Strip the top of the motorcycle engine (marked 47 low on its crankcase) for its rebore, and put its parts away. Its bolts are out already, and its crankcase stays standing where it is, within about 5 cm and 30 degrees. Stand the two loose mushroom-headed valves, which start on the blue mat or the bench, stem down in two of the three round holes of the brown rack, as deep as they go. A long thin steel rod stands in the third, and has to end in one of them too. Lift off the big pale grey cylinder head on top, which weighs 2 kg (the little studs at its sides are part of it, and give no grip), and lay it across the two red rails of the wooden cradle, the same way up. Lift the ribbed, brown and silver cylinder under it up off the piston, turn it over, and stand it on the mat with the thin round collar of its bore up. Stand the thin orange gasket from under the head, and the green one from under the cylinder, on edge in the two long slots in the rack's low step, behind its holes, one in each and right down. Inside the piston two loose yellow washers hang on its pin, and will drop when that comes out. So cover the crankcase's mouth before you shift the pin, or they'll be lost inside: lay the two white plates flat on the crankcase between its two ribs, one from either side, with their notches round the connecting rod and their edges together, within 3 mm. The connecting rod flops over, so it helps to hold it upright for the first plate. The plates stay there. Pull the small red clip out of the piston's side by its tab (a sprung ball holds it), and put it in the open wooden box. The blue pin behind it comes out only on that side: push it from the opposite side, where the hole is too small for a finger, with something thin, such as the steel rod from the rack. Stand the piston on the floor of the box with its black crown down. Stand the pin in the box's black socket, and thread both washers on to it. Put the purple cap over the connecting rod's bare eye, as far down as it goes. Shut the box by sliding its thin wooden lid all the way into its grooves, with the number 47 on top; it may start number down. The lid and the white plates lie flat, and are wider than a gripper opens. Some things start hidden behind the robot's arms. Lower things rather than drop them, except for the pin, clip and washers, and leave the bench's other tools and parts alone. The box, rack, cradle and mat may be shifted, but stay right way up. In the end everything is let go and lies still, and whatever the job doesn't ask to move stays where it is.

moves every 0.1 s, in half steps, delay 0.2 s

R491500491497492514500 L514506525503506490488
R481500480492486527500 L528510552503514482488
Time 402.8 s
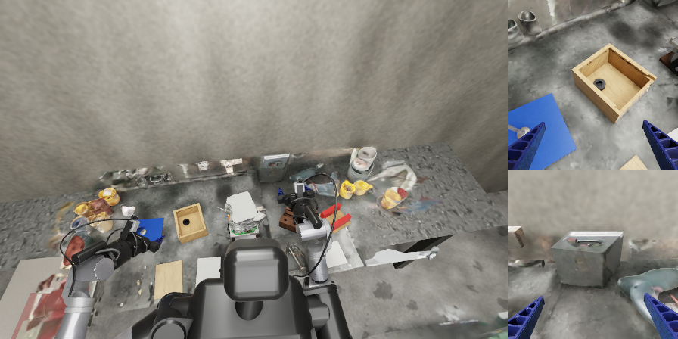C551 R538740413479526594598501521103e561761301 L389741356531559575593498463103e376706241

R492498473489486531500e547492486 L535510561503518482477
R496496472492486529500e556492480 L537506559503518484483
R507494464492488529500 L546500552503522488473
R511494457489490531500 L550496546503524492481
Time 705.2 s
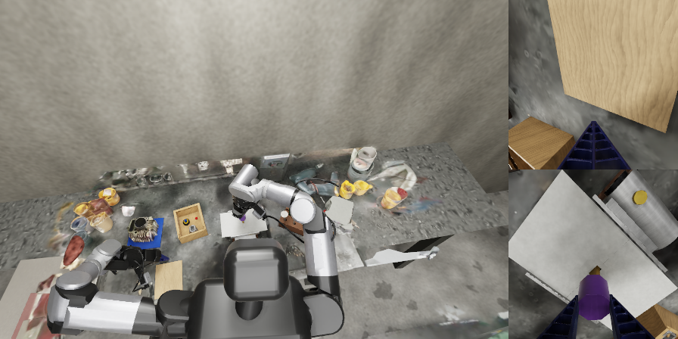C551 R481757381500600499443499418031e538676342 L395786340554583518418556486000e371682279

R500514500
R500516500
R500514500
R500514500
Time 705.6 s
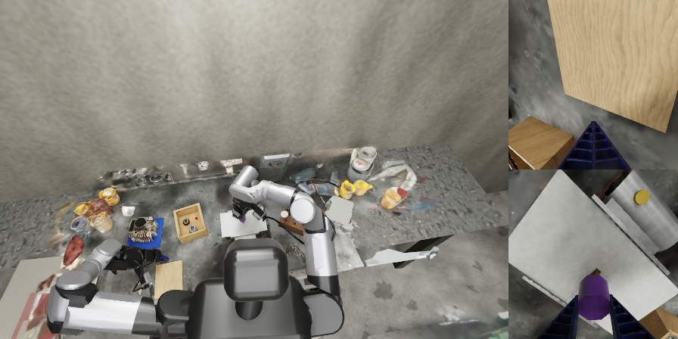C551 R481759381500600499443499418031e538677343 L395786340554583518418556486000e371682279

R500514502
R500512502
R500512500
R500516500
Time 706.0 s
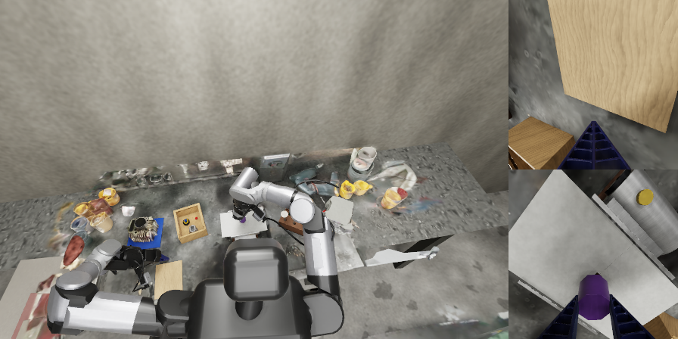C551 R481761381500600499443499418031e538678343 L395786340554583518418556486000e371682279

R500500500
hold
hold
hold
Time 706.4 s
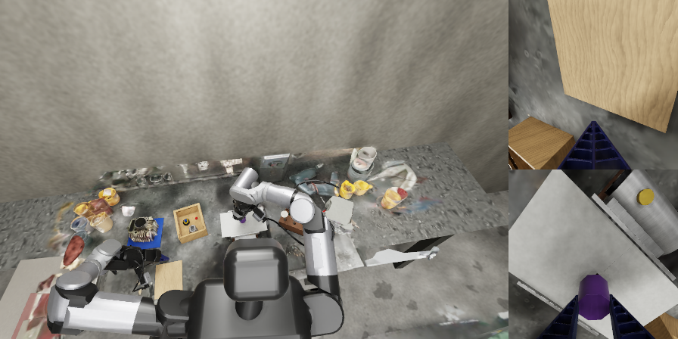C551 R481762381500600499443499418031e538678343 L395786340554583518418556486000e371682279

L500504500
L498508498500500502500
L498512498
L500510498
L500510500
L498510502
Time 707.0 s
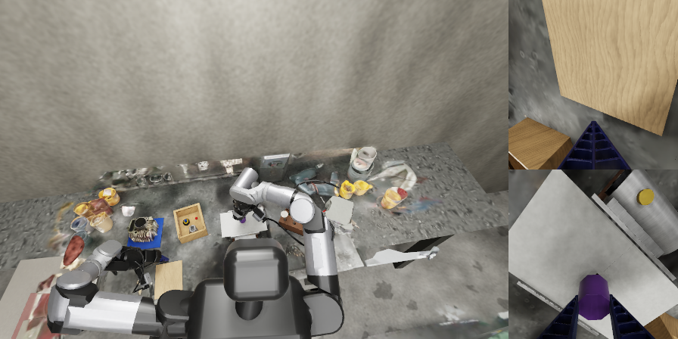C551 R481762381500600499443499418031e538678343 L395787340553583518418555485000e371682280

L500510500
L500510500
L500510500
L500510500
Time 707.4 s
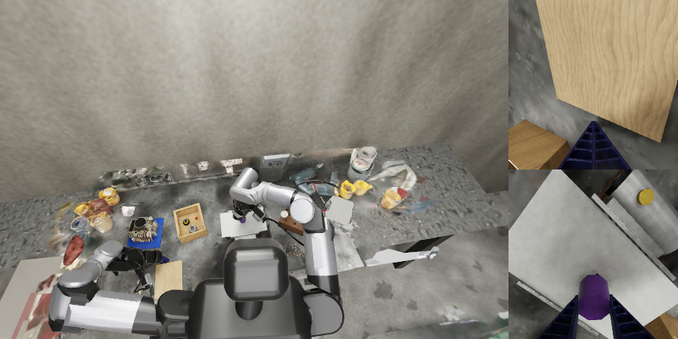C551 R481762381500600499443499418031e538678343 L395789339553583518418556485000e371683281

L500500500
L500500500500500500500
hold
hold
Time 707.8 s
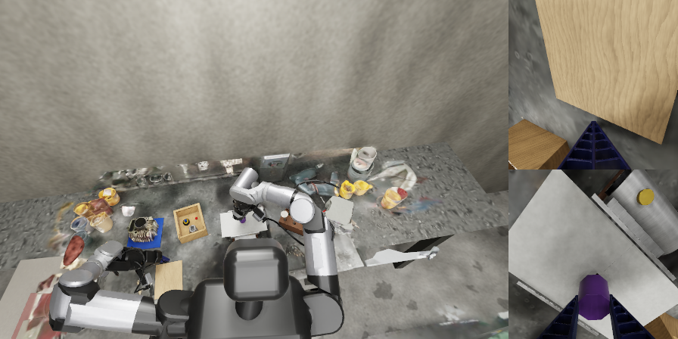C551 R481762381500600499443499418031e538678343 L395790340553583518418556485000e371684281

L501502492
L503502484
L507502468
L509502459
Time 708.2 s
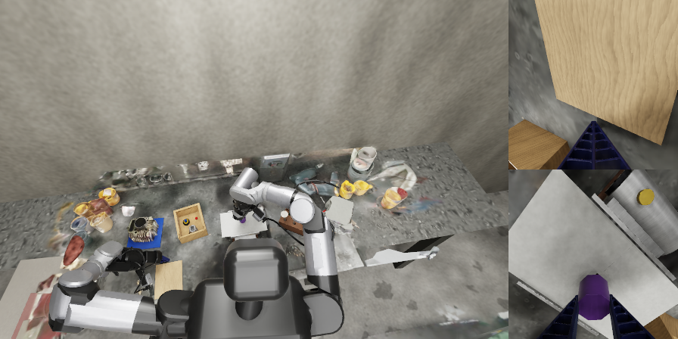C551 R481762381500600499443499418031e538678343 L395790339553583518418556485000e371683280

L506502470
L508504475
L508504473
L507504468
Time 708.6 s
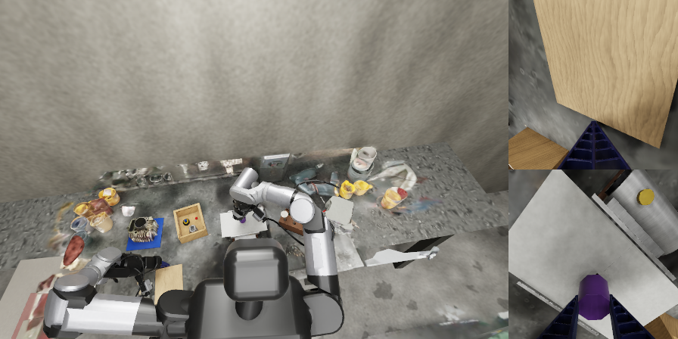C551 R481762381500600499443499418031e538678343 L396790334553583519418556485000e371681277

L504504478
L503504482
L503504482
L504504480
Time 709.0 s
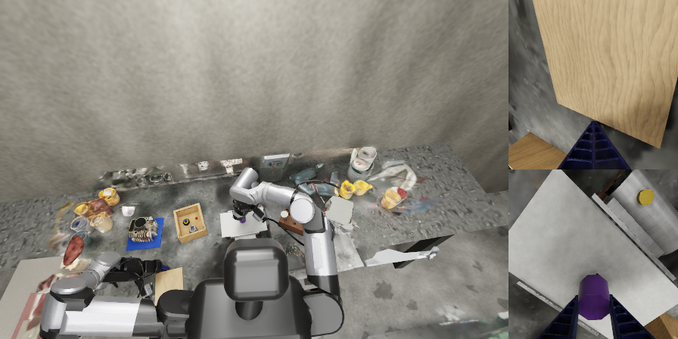C551 R481762381500600499443499418031e538678343 L397790330553582519418556485000e371680275

L503504482
L503504484
L503504484
L501504484
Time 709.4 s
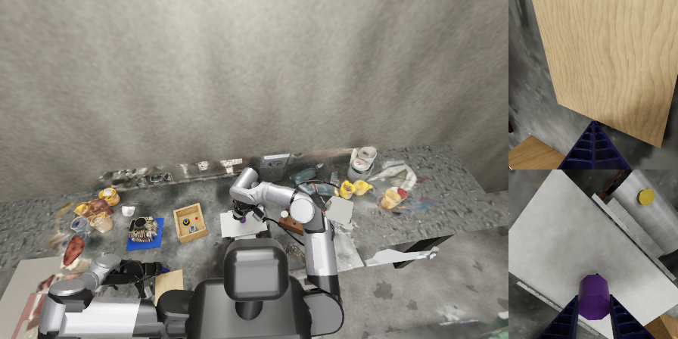C551 R481762381500600499443499418031e538678343 L398790328553582519418556485000e371679273

L501504486
L501504490
L501504492
L501504492
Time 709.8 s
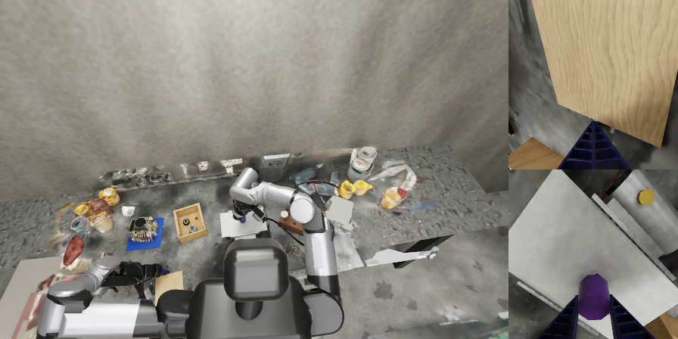C551 R481762381500600499443499418031e538678343 L398790326553582519419556485000e371678272

L501504492
L500504494
L500504494
L500504494
L500504494
R500498500500500500515 L498482498498500500514
R500498500500500500515 L498458500498500500507
R504468498500500500512 L499466508
R508438499 L504488506
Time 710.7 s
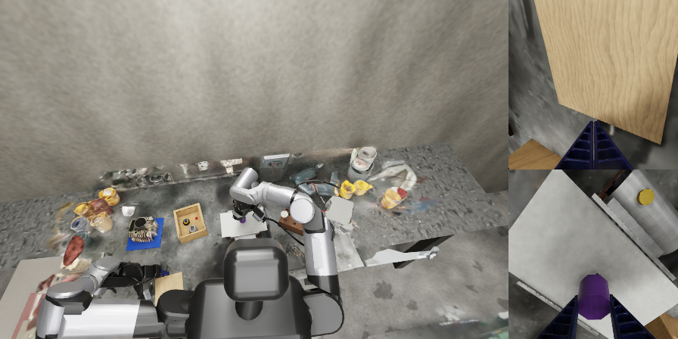C551 R480762381500600499443499418038e538677343 L398788324553583517419556484006e372677271

R504432500 L504498502
R528448502 L502498504
R550460502 L502498504
R554466500 L502498504
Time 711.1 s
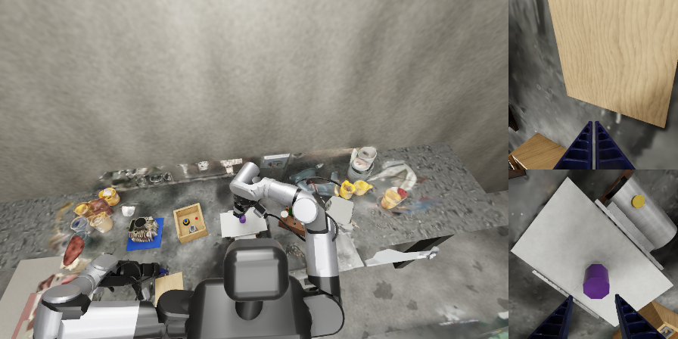C551 R483752381500600499443499418045e540673342 L398785325553583518419556484005e372676269

R528478496
R522482498
R526482498
R528482500
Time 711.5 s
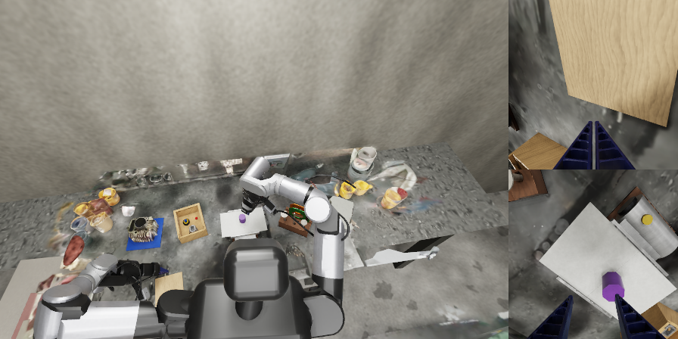C551 R491747382500600500443500418045e548670341 L398785325553583518419556485005e372676269

R520486498
R514488497
R512490497 Le501494508
R510490497 Le501494508
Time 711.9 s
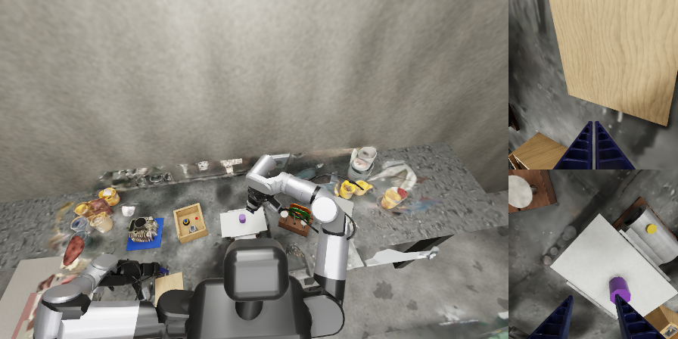C551 R497744382500600499443499418045e552669340 L398785325553583518419556485005e372676269

R508492497 L498502496
R506492496
R506492496
R506492496
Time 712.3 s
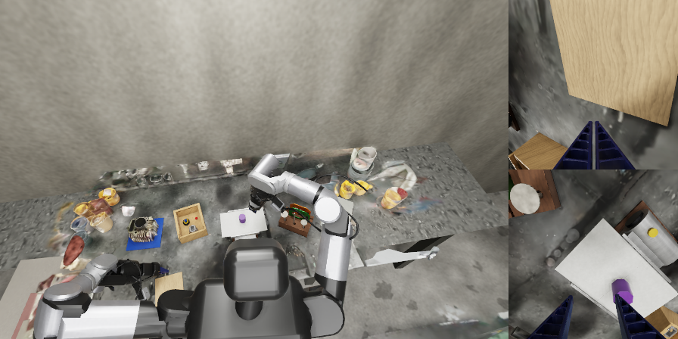C551 R499743382500600499443499418045e554668339 L398785325554583518419556485005e372675270

R506492496
R502494498
R498496498
R498496498
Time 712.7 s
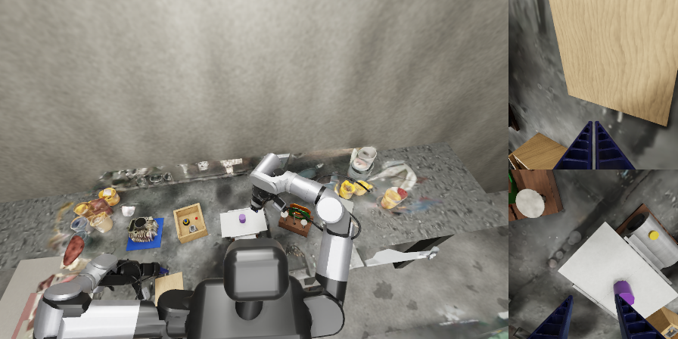C551 R501742382500600499443499418045e556667339 L398785325553583518419556485005e372675270

R498496496
R498496496
hold
hold
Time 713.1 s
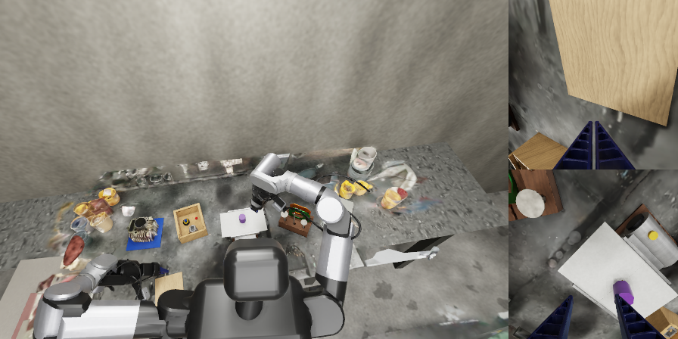C551 R501742382500600499443499418045e556667339 L398785325553583518419556485005e373675270

hold
L516494475490494499500
L530490450480486500500
L532490452482488499500
L534488453482488499500
L535488445476484500500
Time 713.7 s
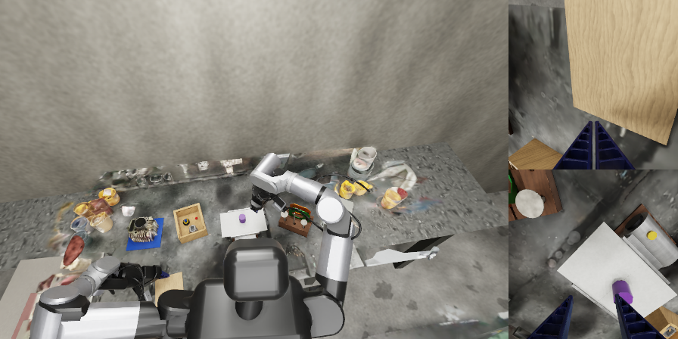C551 R501741382500600499443499418045e556667339 L400784320552584515419554476005e374672268

L532490452482488499500
L530494452482488499500
L531496442476482500500
L528496454482488501500
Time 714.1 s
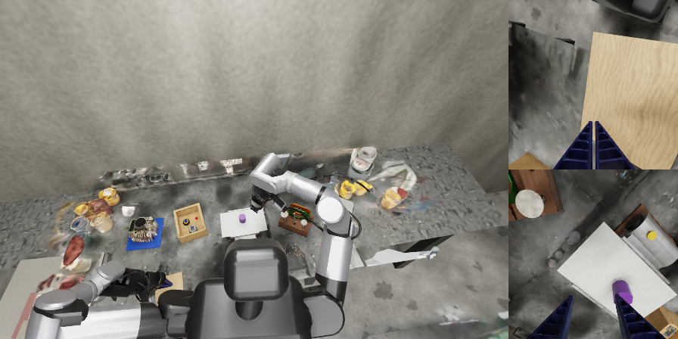C551 R501741382500600499443499418045e556667339 L408781309552585508424550459005e377666264

L526504452484488503506
L527510440480482504506
L524508450482486503500
L520516453484486505500
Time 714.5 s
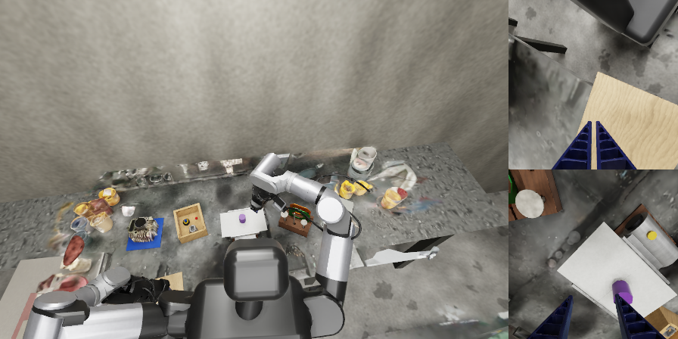C551 R501741382500600499443499418045e556667339 L412781301550587502428543446007e379662262

L519526443481482507500
L520520447484484505500
L514530453487484507508
L510542451489482509508
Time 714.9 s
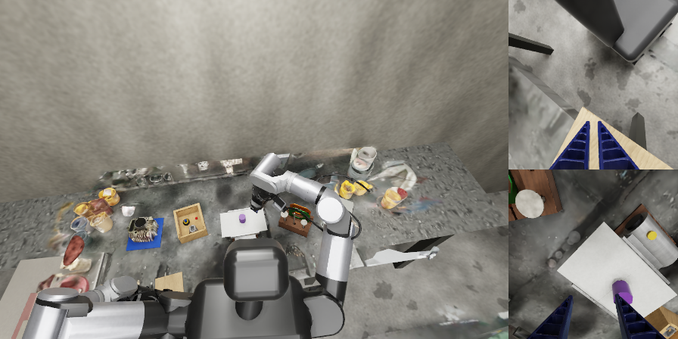C551 R501741382500600499443499418045e556667339 L416785290547588497434532432010e381660264

L512542447489482507500
L506548454495480510505
L501556458499478510505
L501550460499480508500
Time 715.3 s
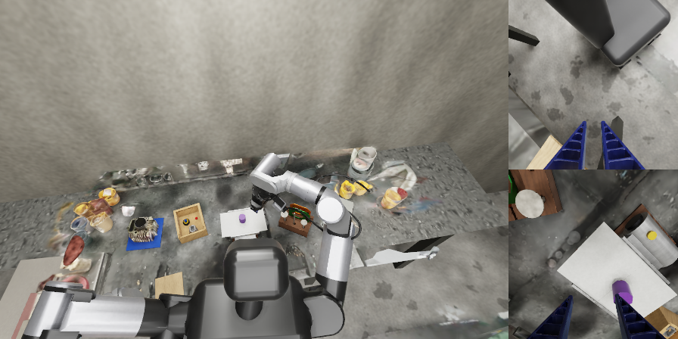C551 R501741382500600499443499418045e556667339 L418794279540592497443522421018e378663270

L493550467507478511500
L486556473517474513500
L488548475521474510506
L485538483521476510506
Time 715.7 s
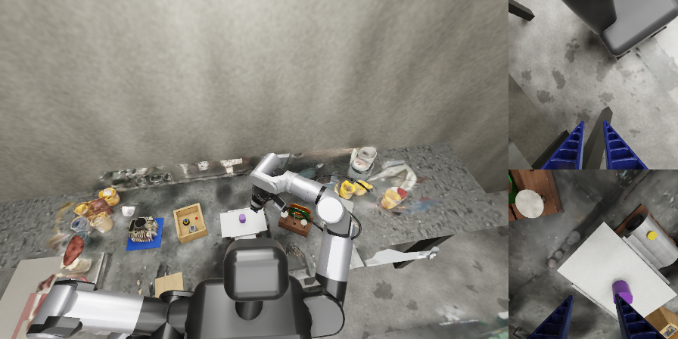C551 R501741382500600499443499418045e556667339 L416805274532594508454523414022e373675272

L485528489523476508500
L489522491526476506500
L489514491526478506500
L490508495526478504500
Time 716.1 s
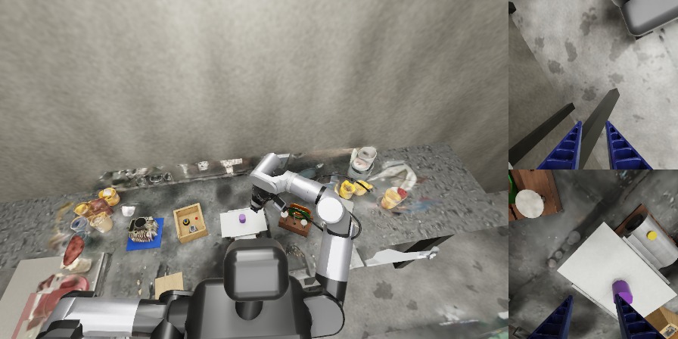C551 R501741382500600499443499418045e556667339 L413812273523592531468537413027e369690267

L490504497528478504500
L492500499528480504500
L494496500528480502500e516550447
L494492502530482502500e520548447
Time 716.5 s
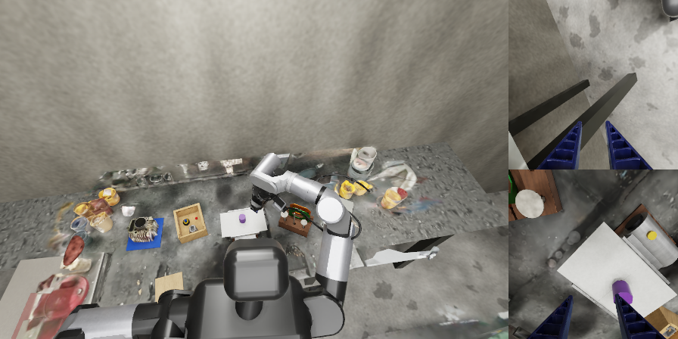C551 R501741382500600499443499418045e556667339 L411813274514585551479552417027e369702260

L494488506530480504500
L495486508530482502500
L497482510532482503500
L495478508532482503500
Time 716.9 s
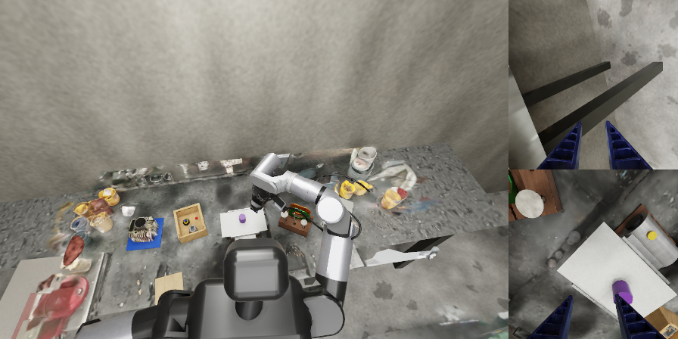C551 R501741382500600499443499418045e556667339 L410810276502570571490571431027e374714249

L499474510530482502500
L499474512532482503500
L501470512532484503500
L499468512532484503500
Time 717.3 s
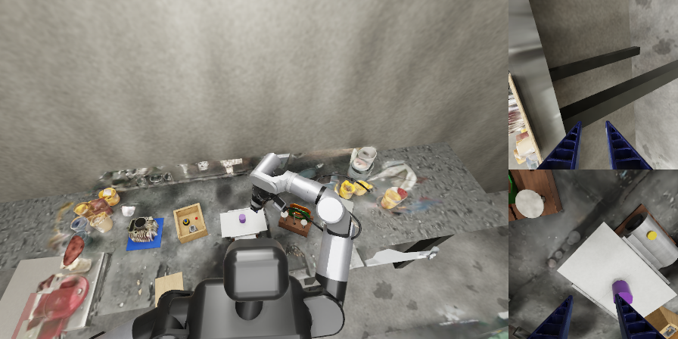C551 R501741382500600499443499418045e556667339 L409804279490551585496585448027e380723241

L501468512532484501500e544520451
L501468514532484503500e548518448
L495466510532482505500
L499464512534482503500
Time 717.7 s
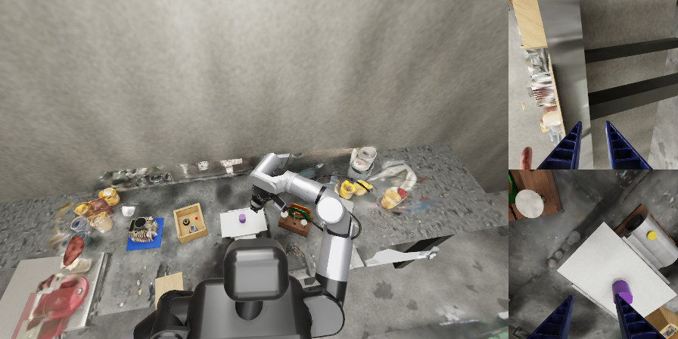C551 R501741382500600499443499418045e556667339 L409797282478529593500595470027e388730234

L501466512532484503500
L501466516534484503500e553522470
L499480510520490502500e536510475
hold
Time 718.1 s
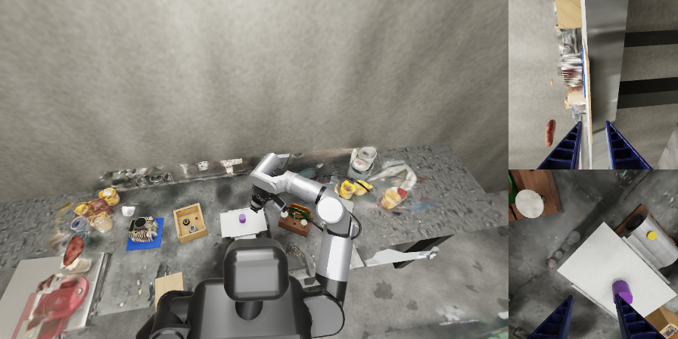C551 R501741382500600499443499418045e556667339 L408790284467509594500600490027e396735229

hold
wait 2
L502506506
L501512512500498498500
L496510520500498498495
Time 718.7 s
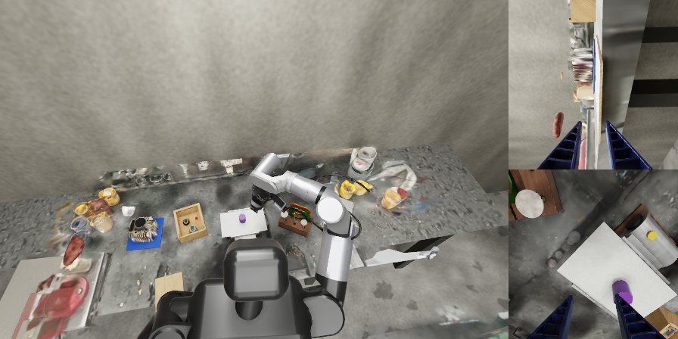C551 R501741382500600499443499418045e556667339 L408787285463501593500600499027e400736226

L496504524502498498495e513492483
L494500522e516486475
L491500511
L495500512
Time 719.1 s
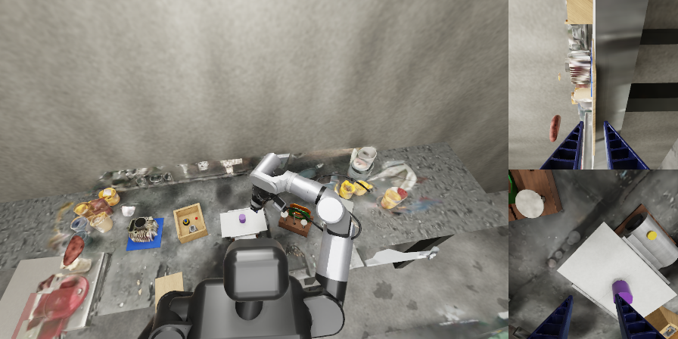C551 R501741382500600499443499418045e556667339 L408789289462501593501600499023e401736225

L497500512
L497500512e516488481
L497500512e520488476
L493500507
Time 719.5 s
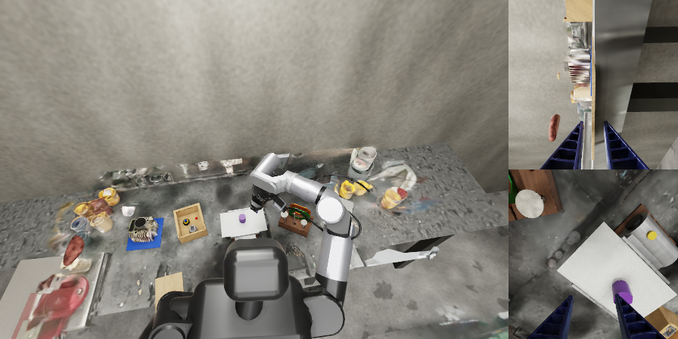C551 R501741382500600499443499418045e556667339 L407789291462501593501600500023e402735223

L497498508
L500498504500500500478
L500500502500500500478e509496493
L500500502500500500490e509496493
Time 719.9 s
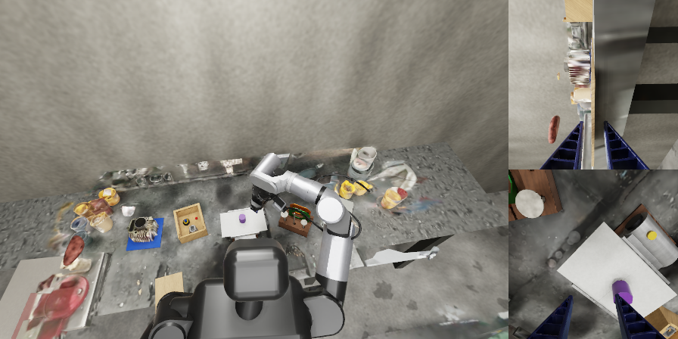C551 R501741382500600499443499418045e556667339 L406789292462501592501600499023e405734221

hold
hold
hold
hold
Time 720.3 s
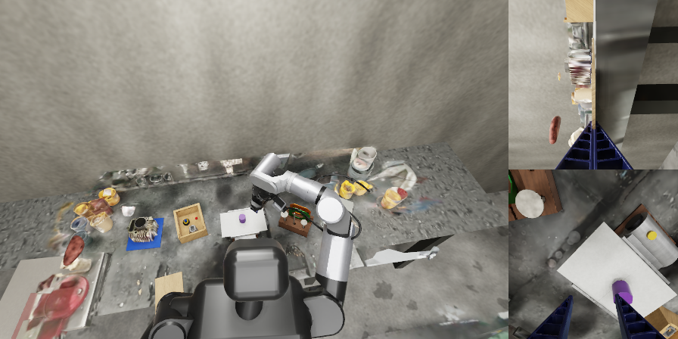C551 R501741382500600499443499418045e556667339 L406789293462500592500600500003e405733220

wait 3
L504468502502500494499
L506436506505500488499
L507440511510500477499
L511462517515502467499
L511474519515502465499e494482494
L511476519515502465499e496484494
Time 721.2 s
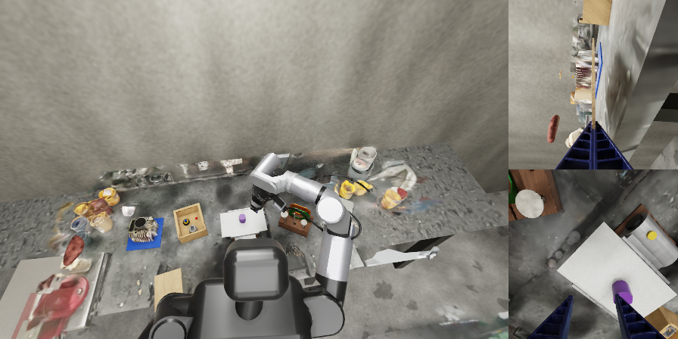C551 R501741382500600499443499418045e556667339 L407781294462502592510599502003e402728219

L507476519515500467499
L508478521515502467499
L510480521515502465499
L510480521515500465499
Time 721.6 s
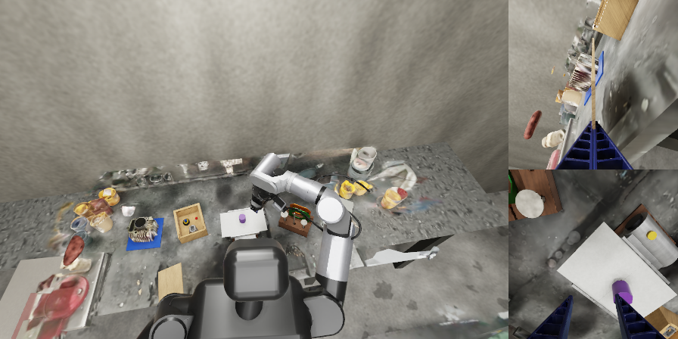C551 R501741382500600499443499418045e556667339 L409777298464502593539591513003e400725219

L510480521515500465499
L510480521515502465499
L510482521515502465499
L510482521515502465499
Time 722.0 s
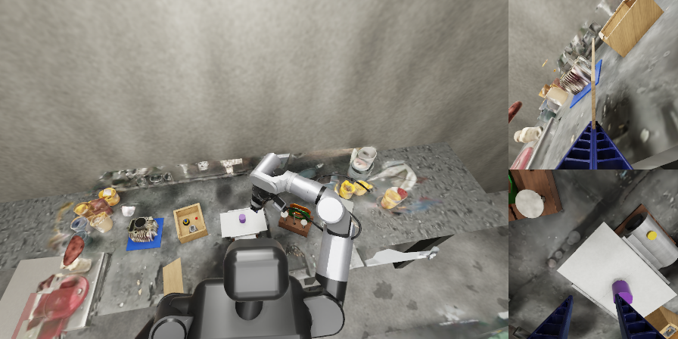C551 R501741382500600499443499418045e556667339 L411774302465503593559578520003e397724220

L510484521515502465499
L510484521515500465499
L510484521513500465499
L510484521513502465499
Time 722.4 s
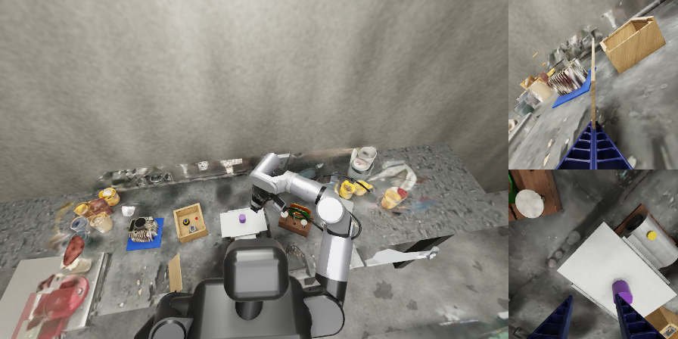C551 R501741382500600499443499418045e556667339 L413772306467503594577558526003e395724223

L508484521515502465499
L508486521515500463499
L510486521513500465499
L511486519513502465499
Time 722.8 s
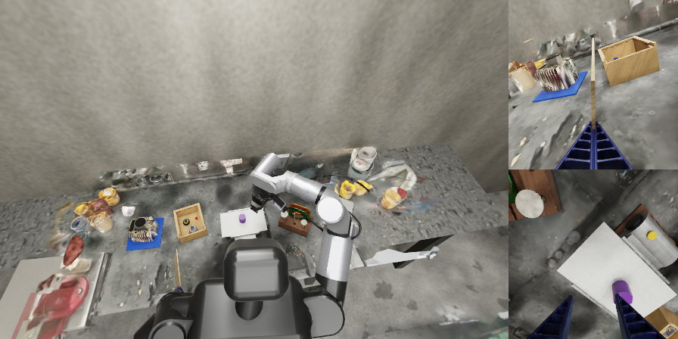C551 R501741382500600499443499418045e556667339 L415769310468503595590533529003e392725225

L509488519513502465499
L508488521513500465499
L510488521513500465499
L510488521513502465499
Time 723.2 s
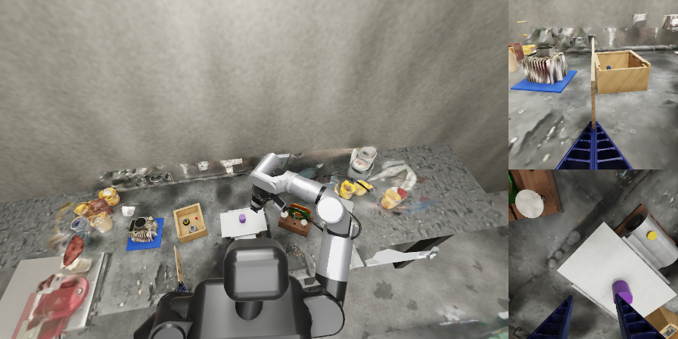C551 R501741382500600499443499418045e556667339 L418768314470504595595501530003e390726228

L508488521513502465499
L508488521513500465499
L510490521511500463499
L510490521511500465499
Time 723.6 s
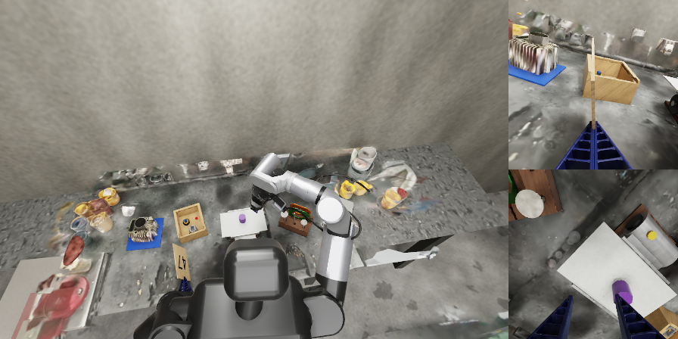C551 R501741382500600499443499418045e556667339 L420767318471504596592473529003e389727230

L509490519513500465499
L509492519513500465499
L510494521511500465499
L510492521511500465499
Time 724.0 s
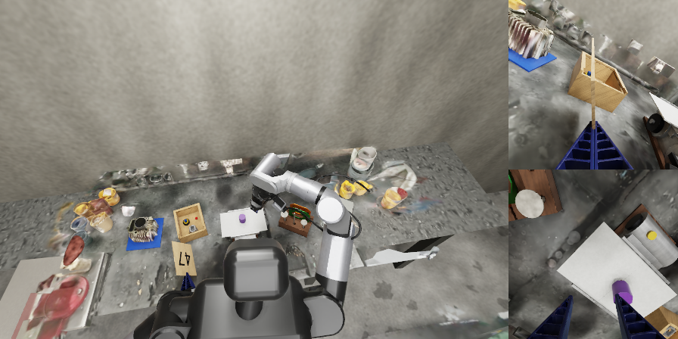C551 R501741382500600499443499418045e556667339 L422766321472504596582450526003e388729232

L508492521513500463499
L508494521511500463499
L510494521511500465499
L510494521511500465499
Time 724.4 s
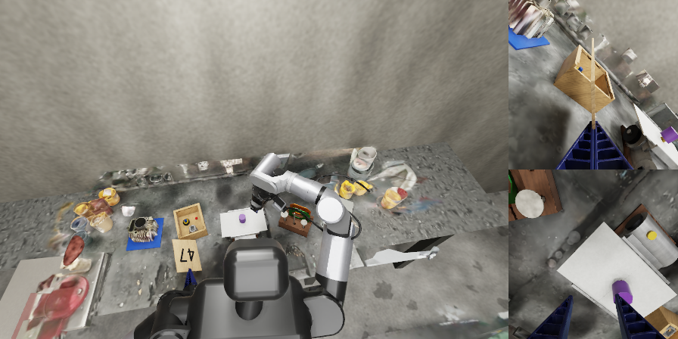C551 R501741382500600499443499418045e556667339 L425766326474505596563425521003e387731235

L511496519511500465499
L509496519511498465499
L509498519511498467499
L507498517508500473499
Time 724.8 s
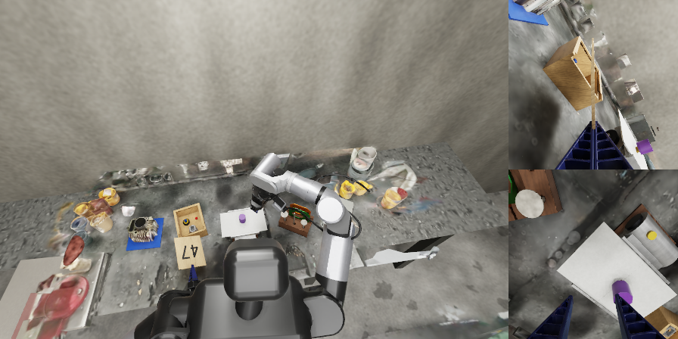C551 R501741382500600499443499418045e556667339 L427766330476505597540410515003e387733238

L505500512506500478499e497510518
L501496508505500488499
L502496506505500490499
L499500508505498488499
